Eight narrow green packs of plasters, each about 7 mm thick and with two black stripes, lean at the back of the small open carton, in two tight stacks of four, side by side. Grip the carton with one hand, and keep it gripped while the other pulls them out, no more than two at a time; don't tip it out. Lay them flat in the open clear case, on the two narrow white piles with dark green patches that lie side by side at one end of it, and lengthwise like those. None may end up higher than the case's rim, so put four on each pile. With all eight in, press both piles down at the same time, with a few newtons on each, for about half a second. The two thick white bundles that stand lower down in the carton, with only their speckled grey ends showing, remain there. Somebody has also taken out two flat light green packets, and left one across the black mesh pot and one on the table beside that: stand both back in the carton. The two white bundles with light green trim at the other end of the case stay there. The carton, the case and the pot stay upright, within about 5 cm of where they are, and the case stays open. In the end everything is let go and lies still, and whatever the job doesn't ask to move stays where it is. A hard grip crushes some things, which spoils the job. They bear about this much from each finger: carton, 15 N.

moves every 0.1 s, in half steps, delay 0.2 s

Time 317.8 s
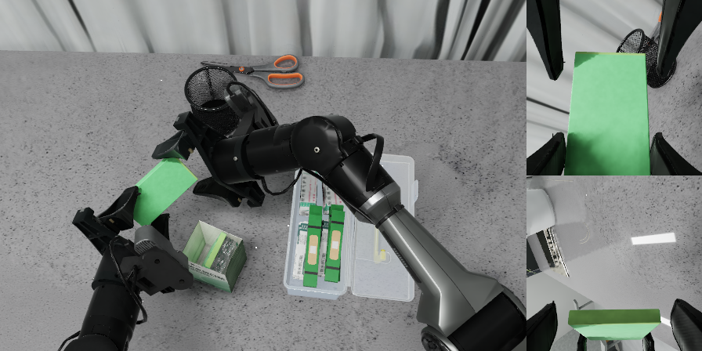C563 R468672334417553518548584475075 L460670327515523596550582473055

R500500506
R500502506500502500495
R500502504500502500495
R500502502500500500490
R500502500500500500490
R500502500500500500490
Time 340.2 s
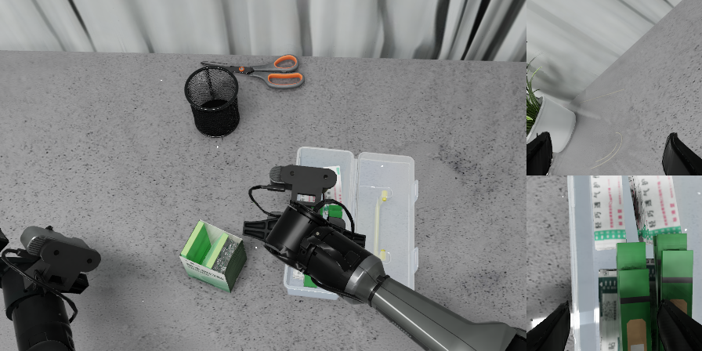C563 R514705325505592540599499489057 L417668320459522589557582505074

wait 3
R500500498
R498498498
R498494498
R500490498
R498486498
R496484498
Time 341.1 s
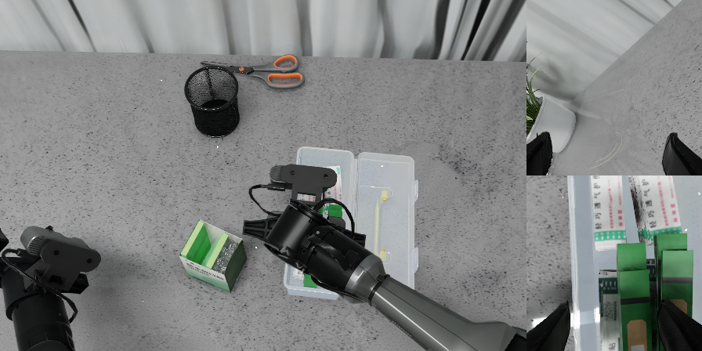C563 R514705325505592540599499488057 L417668320459522589557582505074

R492484498504498502500
R490484497506496502500
R488486497508496502500
R488486497508496504500
R490486497506496504500
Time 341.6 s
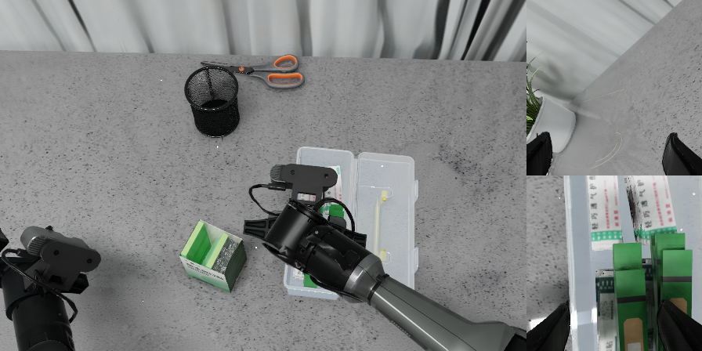C563 R515704324507591540599498488057 L417668320459522589557582505074

R492486498506498504500
R492484500506498504500
R494484500504498504500
R494484500504498504500
R494486500
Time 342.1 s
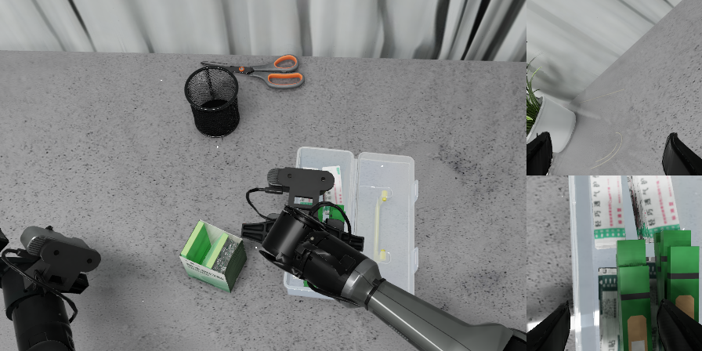C563 R514704324507591542599498488057 L417668320459522589557582505074

R494490500
R496494500
R498496502
R498496502
hold
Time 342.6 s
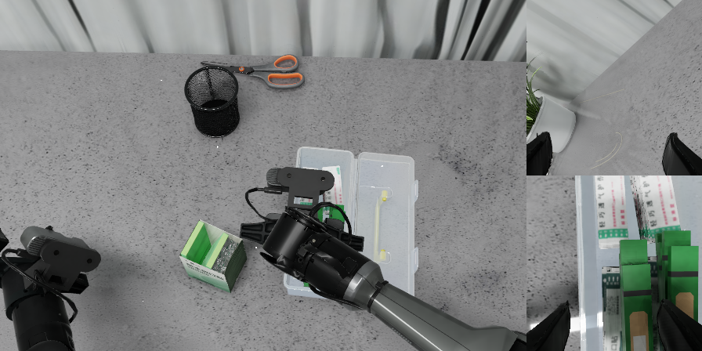C563 R513703324505590543599499489057 L417668320459522589557582505074

hold
R500500502
R500502502
R500506502498500502500
R502510502
R500512502496500502500
R502516500494500502500
R504520500490500501500
R506524500490500501500
R504526500490500501500
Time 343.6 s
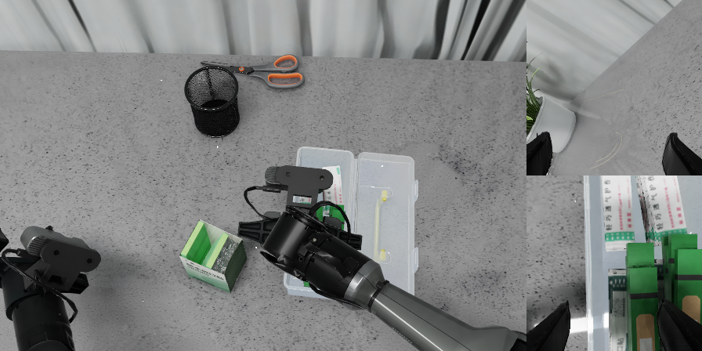C563 R512703325504590543599501490057 L417668320459522589557582505074

R504528500488502501500
R504530498488502499500
R502530498488500499500
R502530498488500501500
R502532498486502501500
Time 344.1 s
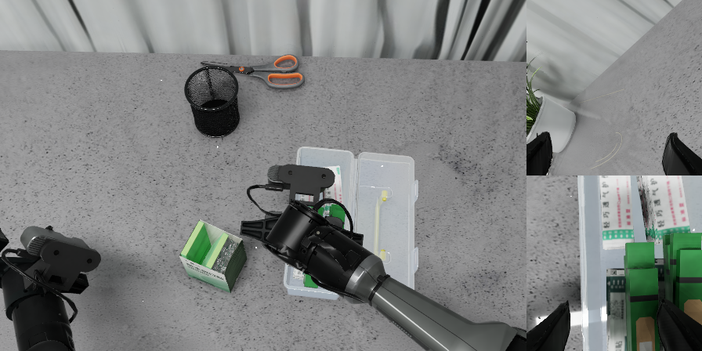C563 R513705325503592540599502490057 L417668320459522589557582505074

R500500500500500500500
hold
R500504498
R500506498
R500506498
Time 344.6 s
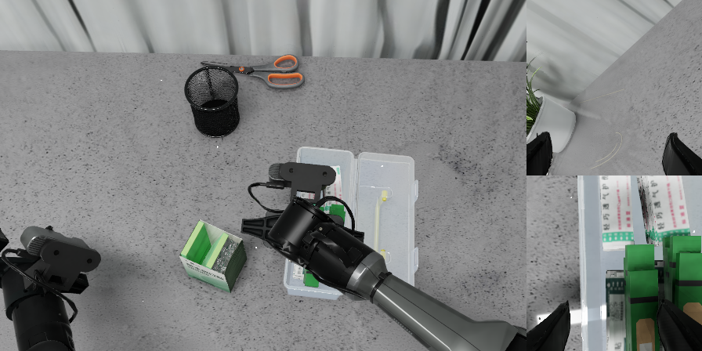C563 R513704325502592540599502490057 L417668320459522589557582505074

R500506498
R500506498
R500504498
R500500498
R500496498
R502496498
R504496498
R504496498
R504496498
R504496498
R504496498
R504496496
R502498498
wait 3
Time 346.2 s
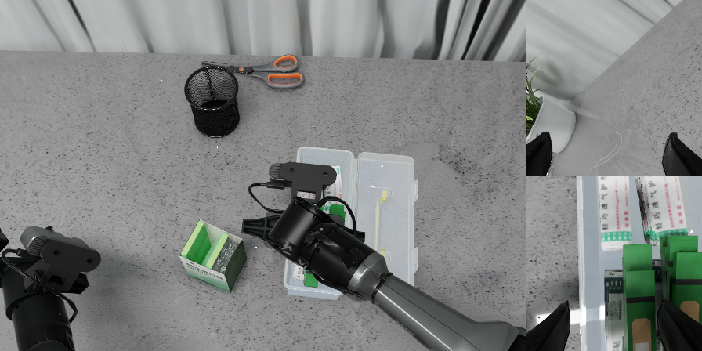C563 R513704325502592539600502490057 L417668320459522589557582505074

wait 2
R502500502
R502502502
R502506502
R502510502
R502512502
R502516502
R502520502
R502522502
R500522502
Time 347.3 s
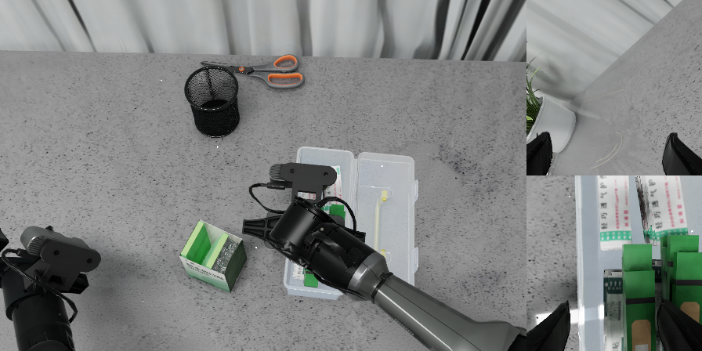C563 R514705325502592539600502491057 L417668320459522589557582505074

R500522502
R502522502
R502522502
R502522502
R502518504
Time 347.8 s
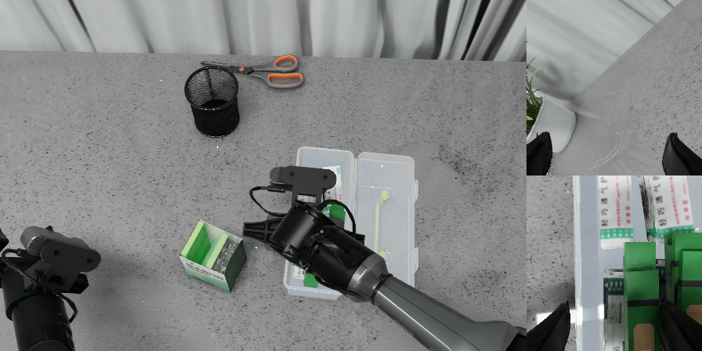C563 R513707325502592539600502491057 L417668320459522589557582505074

R502514504
R502514504
R502514502
R502514502
R502512502
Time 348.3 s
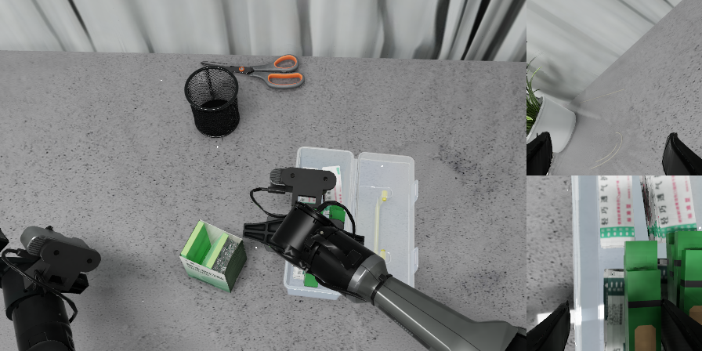C563 R513708325501592539600503491057 L417668320459522589557582505074

R502508502
R502504502
hold
hold
hold
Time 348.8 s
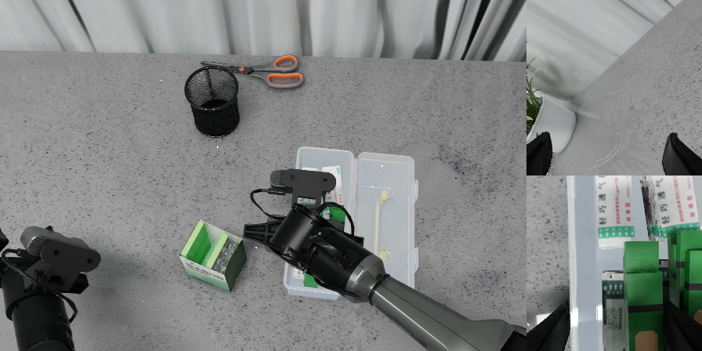C563 R514709325502592539599502490057 L417668320459522589557582505074

hold
R498500500
R496500500
R494500500
R492498500
R490496501
R488494501
R488492501
R488492501
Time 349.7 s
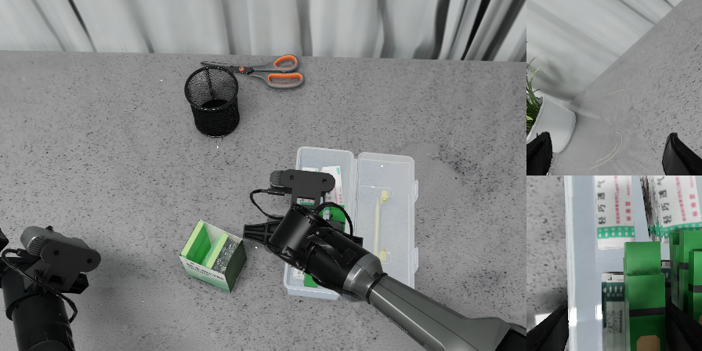C563 R513710325503592539599501490057 L417668320459522589557582505074

R486492499
R488492499
R488492497
R490492497
R492492496
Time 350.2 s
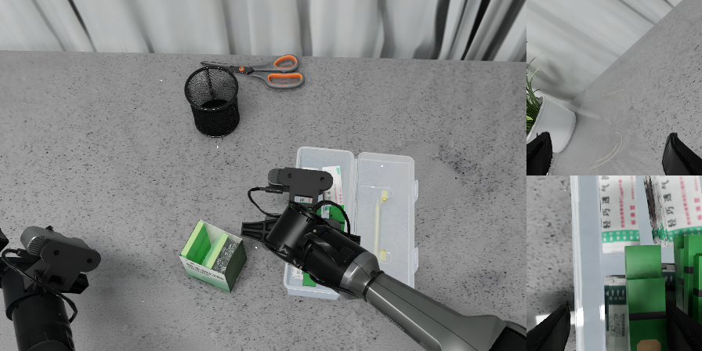C563 R513710326503592539599502489057 L417668320459522589557582505074

R492492496
R492492496
R492492496
R496496498
R498498498
hold
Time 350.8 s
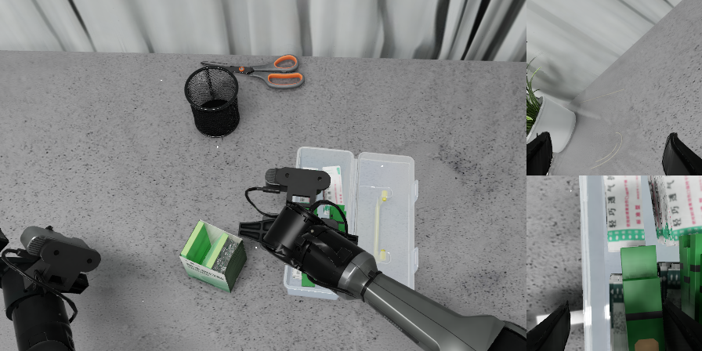C563 R512710326502592539599502490057 L417668320459522589557582505074

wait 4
R502498500
R504498500
R506494500
R510490501
R508476502
R506464500
R506446500510500501500
R506434498520500501500
R508438498524502501500
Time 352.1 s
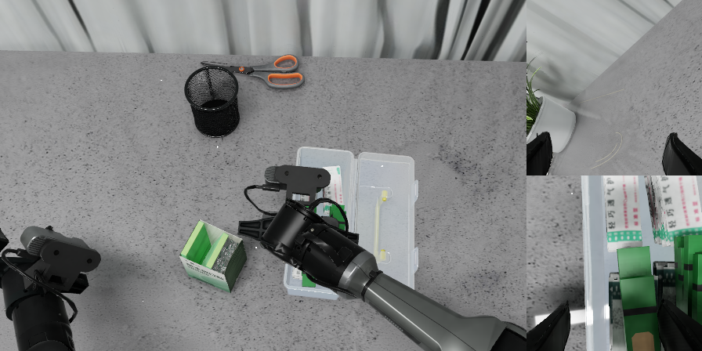C563 R512706326503592540599501490057 L417668320459522589557582505074

R508446496522502499500
R516470495512502499500
R524490495
R530502494494498498495
R534506494490498501495
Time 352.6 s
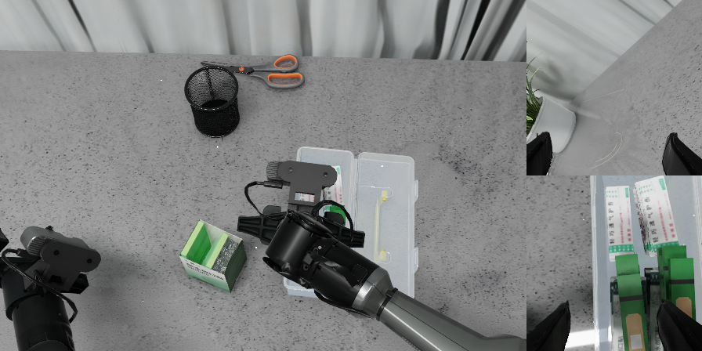C563 R513697325502587550599504489057 L417668320459522589557582505074

R536510494484496501490
R534516492482496501490
R526516493486496501490
R518518493488498501490
R514520493488498501490
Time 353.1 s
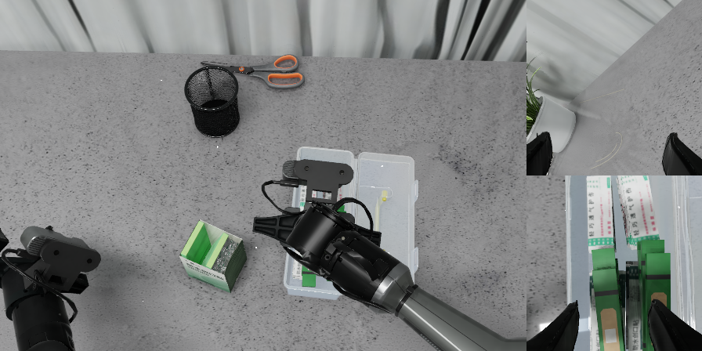C563 R518698324501590543599504490042 L417668320459522589557582505074

R514520493486498501492
R514520493486498501500
R510522493488500501500
R508522496490500501500
R506520496492500500500
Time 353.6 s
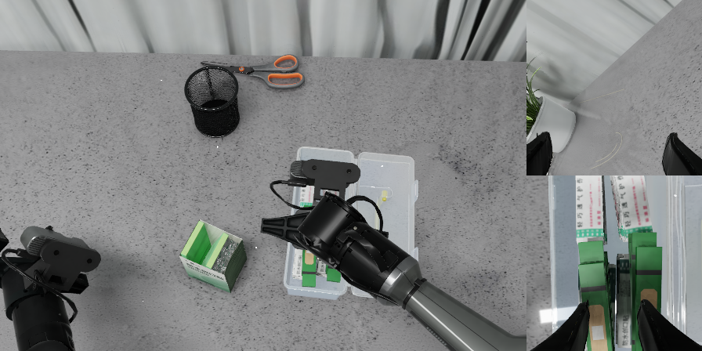C563 R520699323499593537599504491031 L417668320459522589557582505074

R506518498494500498500
R504518498
R504516498
R504516498
R504514500
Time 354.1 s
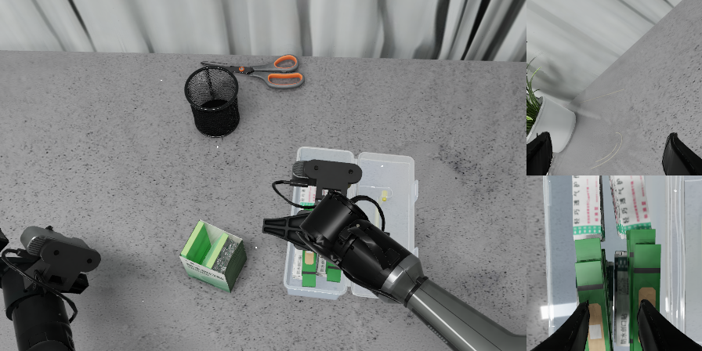C563 R520700322499593536599504491031 L417668320459522589557582505074

R502508500
hold
hold
hold
R498502500
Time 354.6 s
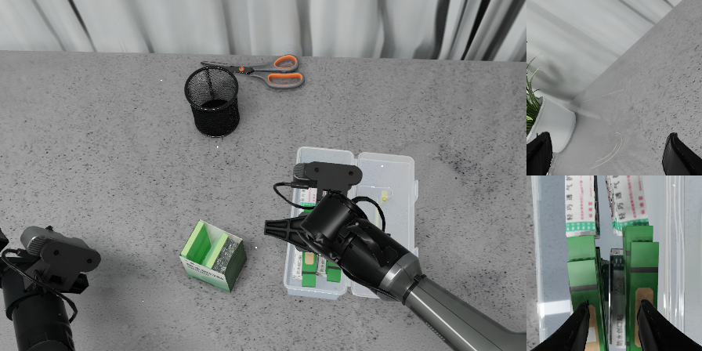C563 R521702322500594534599503490031 L417668320459522589557582505074

R496504500
R496510498
R496514498
R496516496
R498516496
R498516496
R498512496
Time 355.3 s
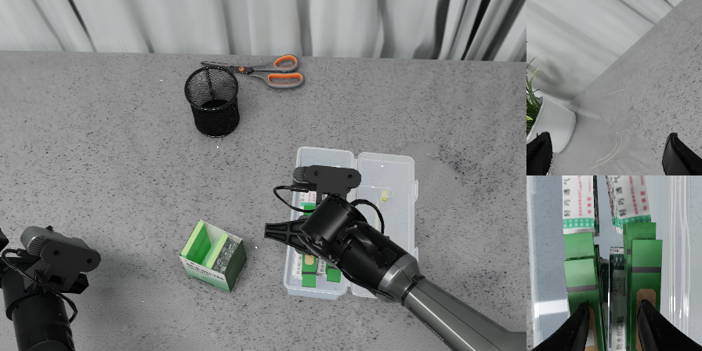C563 R521704322500594534600503491031 L417668320459522589557582505074

R500514494
R500518494
R500518494
R500516494
R500516494
